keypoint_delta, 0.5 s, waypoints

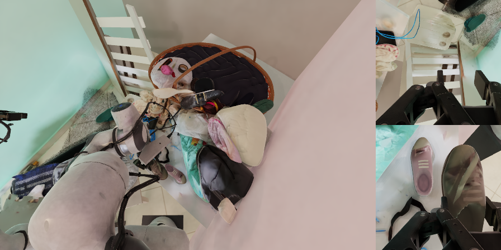R -162 806 193, 19 92 -34, -64 -15 -75, 47. L -642 569 323, 7 88 47, -99 0 15, 45. Camera 975, 0 90 44, 100 0 0

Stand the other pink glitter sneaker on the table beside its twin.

R511600453481496488533512548 L500500500504500499496500501
